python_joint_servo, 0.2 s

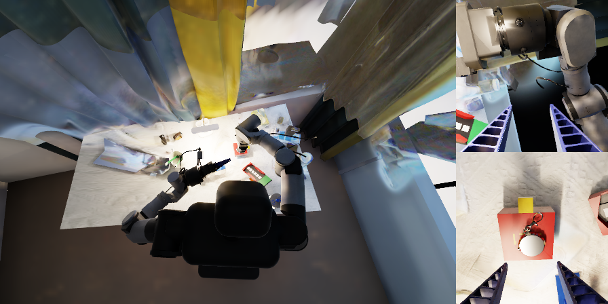R joints -87 -24 81 -49 88 -71 -147, 460 -48 89, 0 1 -100, -98 -18 0, 61. L joints -1 46 -30 -115 155 27 130, 326 14 270, 49 -86 12, -18 4 98, 50. Camera 42 21 1297, 30 0 -95, 3 -100 1
right.servo_j([-1.520, -0.422, 1.415, -0.847, 1.529, -1.235, -2.569])
right.gripper.move(0.061)
left.servo_j([-0.016, 0.798, -0.517, -2.013, 2.701, 0.472, 2.277])
left.gripper.move(0.050)

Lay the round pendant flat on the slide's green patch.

right.servo_j([-1.483, -0.360, 1.424, -0.734, 1.536, -1.199, -2.628])
right.gripper.move(0.060)
left.gripper.move(0.051)
